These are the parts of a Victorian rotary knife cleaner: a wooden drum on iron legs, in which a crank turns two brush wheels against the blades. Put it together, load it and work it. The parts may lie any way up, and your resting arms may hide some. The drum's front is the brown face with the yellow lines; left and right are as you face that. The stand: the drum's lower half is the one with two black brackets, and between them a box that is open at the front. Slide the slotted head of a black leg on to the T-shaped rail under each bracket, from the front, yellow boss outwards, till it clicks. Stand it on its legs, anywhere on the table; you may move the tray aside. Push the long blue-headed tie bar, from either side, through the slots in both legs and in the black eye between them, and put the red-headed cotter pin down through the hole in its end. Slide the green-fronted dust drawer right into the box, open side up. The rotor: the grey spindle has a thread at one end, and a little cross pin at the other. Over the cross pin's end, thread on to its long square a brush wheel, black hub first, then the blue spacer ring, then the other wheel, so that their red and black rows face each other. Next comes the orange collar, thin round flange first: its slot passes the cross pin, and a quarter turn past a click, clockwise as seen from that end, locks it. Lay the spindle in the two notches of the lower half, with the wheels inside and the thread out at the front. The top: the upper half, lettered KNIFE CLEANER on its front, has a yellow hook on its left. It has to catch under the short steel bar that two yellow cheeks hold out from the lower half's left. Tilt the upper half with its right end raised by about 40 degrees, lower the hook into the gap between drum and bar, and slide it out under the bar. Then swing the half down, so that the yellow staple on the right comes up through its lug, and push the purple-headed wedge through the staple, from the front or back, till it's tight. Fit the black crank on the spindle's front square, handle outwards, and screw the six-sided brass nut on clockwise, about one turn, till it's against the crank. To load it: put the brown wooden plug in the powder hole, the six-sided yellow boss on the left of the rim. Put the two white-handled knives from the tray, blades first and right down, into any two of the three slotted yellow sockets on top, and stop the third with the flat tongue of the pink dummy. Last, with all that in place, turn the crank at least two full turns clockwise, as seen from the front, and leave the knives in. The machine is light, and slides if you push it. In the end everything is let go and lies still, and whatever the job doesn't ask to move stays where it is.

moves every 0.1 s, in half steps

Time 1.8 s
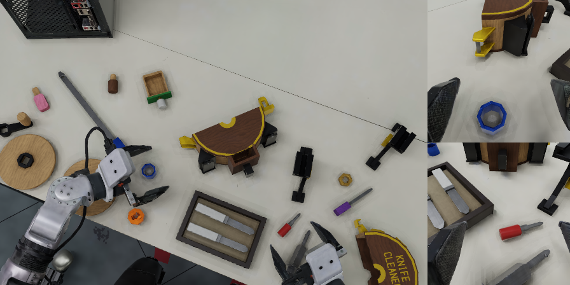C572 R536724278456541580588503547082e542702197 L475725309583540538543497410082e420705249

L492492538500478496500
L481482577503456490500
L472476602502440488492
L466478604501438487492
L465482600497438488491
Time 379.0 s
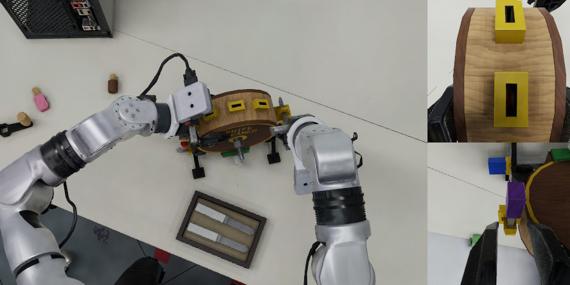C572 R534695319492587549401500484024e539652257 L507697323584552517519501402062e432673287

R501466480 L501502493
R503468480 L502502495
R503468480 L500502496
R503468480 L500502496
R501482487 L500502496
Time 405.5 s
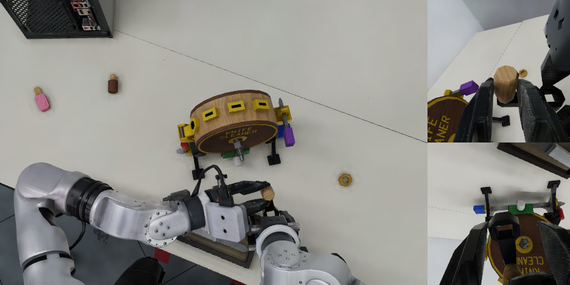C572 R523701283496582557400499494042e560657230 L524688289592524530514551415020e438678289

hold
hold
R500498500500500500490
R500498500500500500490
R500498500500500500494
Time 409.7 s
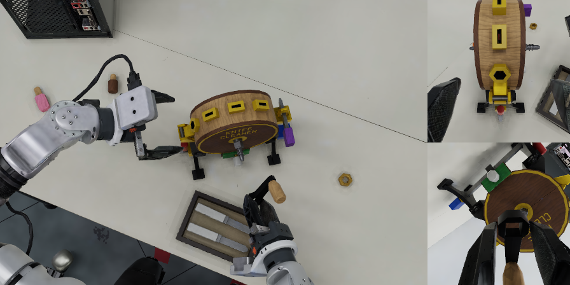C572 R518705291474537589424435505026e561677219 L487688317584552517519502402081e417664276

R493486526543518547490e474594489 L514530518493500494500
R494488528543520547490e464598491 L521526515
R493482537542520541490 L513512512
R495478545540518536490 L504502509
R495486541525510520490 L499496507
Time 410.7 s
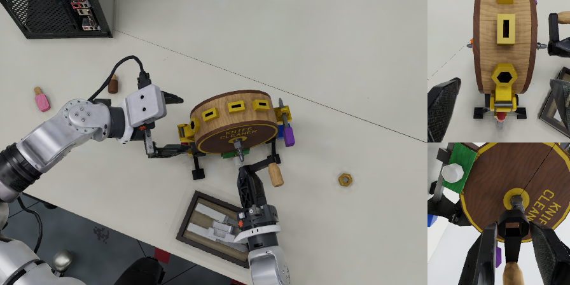C572 R515705304482502598453412493026e551698223 L490692319585551516519499402081e419667279

R495488498 L499496503
R495488498 L499496503
R495490498 L500496500
R495494498
R497496499
R499496498
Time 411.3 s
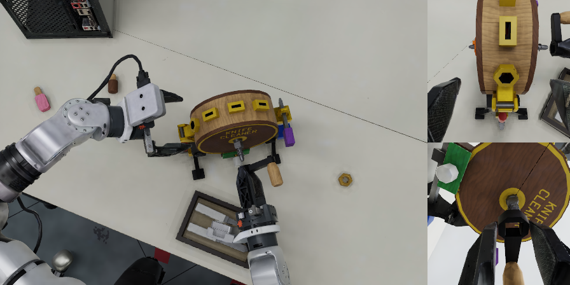C572 R514704304482501598453412492026e551698223 L490692319585550516519499402081e419667279

hold
hold
hold
hold
L520510503503500501500
L540520503
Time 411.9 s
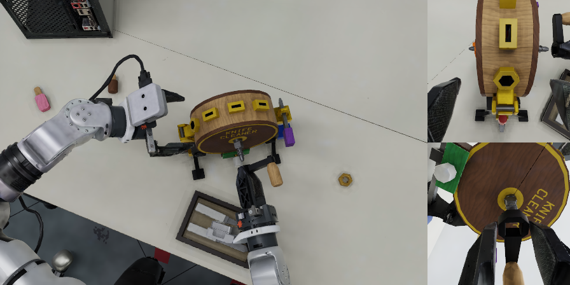C572 R514704304481500598453412491026e551698223 L492692320585550517519500402081e420668280

L548528507
L542532509
L532528511
L527524508
L521518509
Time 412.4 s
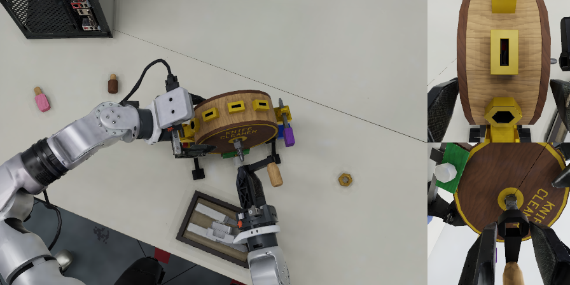C572 R514704304481500598453412491026e551698223 L501697320585550517519500402081e426672284

L517514506
L513512506
L514512503
L510508503
L505506502
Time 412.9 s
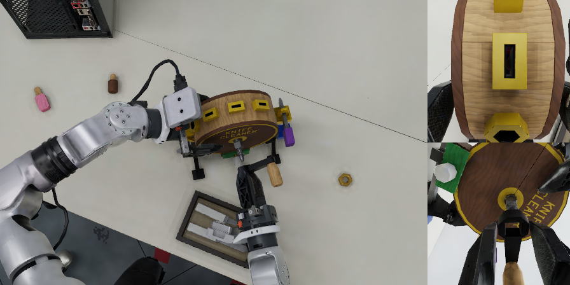C572 R514704304481500598453412491026e551698223 L503699321585550517520500402081e428674285

L503502501501502502460
L504502499501502502460
L506502498501502502460
L504502499501502502460
L504502499501502502460
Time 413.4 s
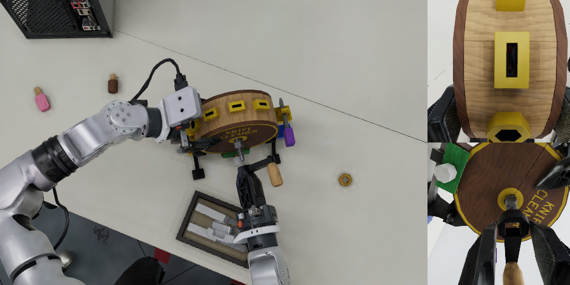C572 R514704304481500598453412491026e551698223 L503699322584551517519501402062e429673285

L501502497501500502460
hold
hold
hold
hold
R498500505503502501490
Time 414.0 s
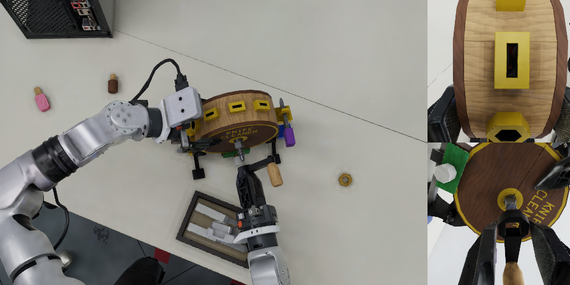C572 R514704304481500598453412491026e551698223 L503699322584551517519501402062e429673285

R497500510503504501490
R498500512503506501490
R501500513503506501490
R500498515
R499498518
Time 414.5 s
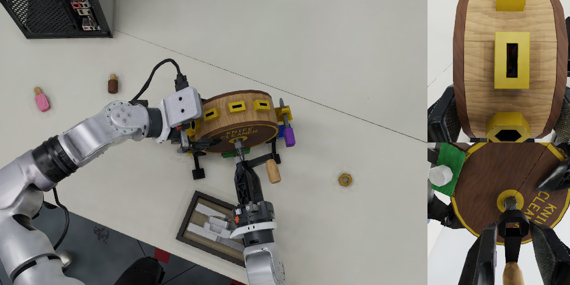C572 R514704305484498599454412491026e549700224 L503699322584551517519501402062e429673285

R497498514
R498500516
R496502517
R498502516
R498504516
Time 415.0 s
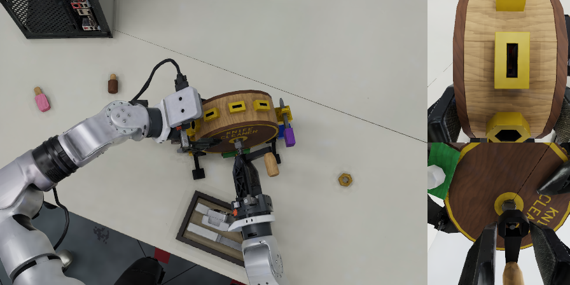C572 R513703309484497599453412490026e548700227 L503699322584551517519501402062e429673285

R499502518
R498500516
R498502516
R496500517
R498502516
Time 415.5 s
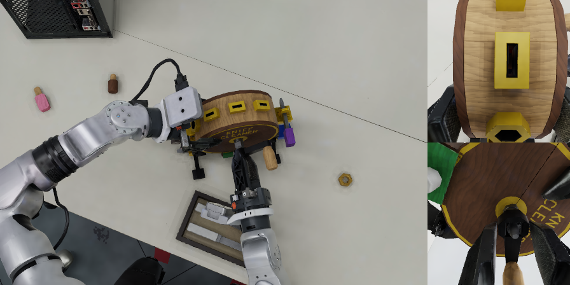C572 R513703311484498599453412490026e547700230 L503699322584551517519501402062e429673285

R498500516
R497500519
R498500516
R498500516
R496500517
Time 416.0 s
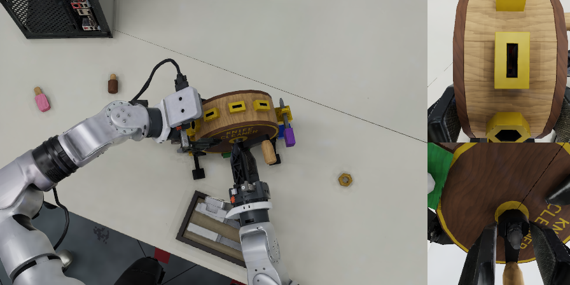C572 R512703314484498599453412490026e546700232 L503699322584551517519501402062e429673285

R496500517
R498500512
R499500509
R500500500
hold
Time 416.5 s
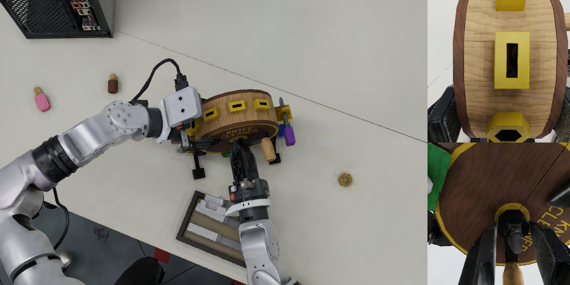C572 R512703315484497599453412490026e546700232 L503699322584551518520501402062e429673285

hold
hold
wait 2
R501500502499498503490
R501500502501498502520
R501500502500498500520
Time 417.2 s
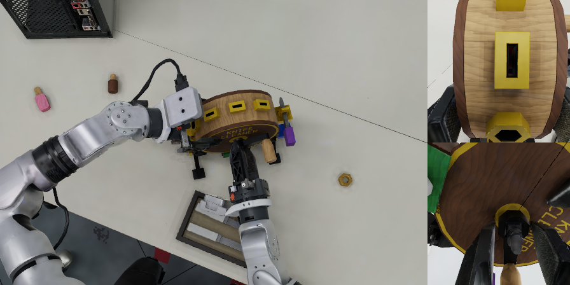C572 R512704315484498599454412490036e546700232 L503699322584551518520501402062e429673285

R501500502500500500516
hold
hold
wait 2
R502500484
R505500470
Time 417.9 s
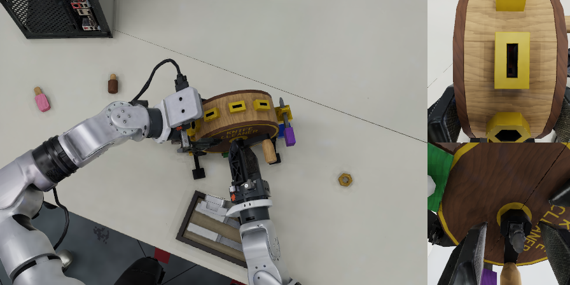C572 R513704314484498599455411491044e546700231 L503699322584551518520501402062e429673285

R505498459
R502496456
R501498454
R501498454
R499498470
